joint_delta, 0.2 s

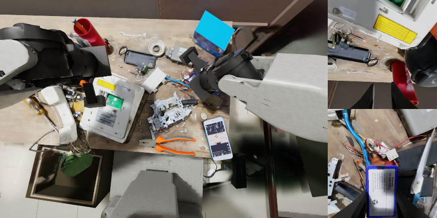R joints -56 -53 93 110 -87 -53 -28, 464 -142 61, 18 14 -97, 71 -71 2, 35. L joints 49 52 -78 -119 -55 -11 82, 478 155 149, 35 12 -93, -18 98 6, 21. Camera 328 -53 514, 10 5 -99, 7 -100 -4

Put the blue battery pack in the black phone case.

R457542532481516488539465 L502502491489517481497501
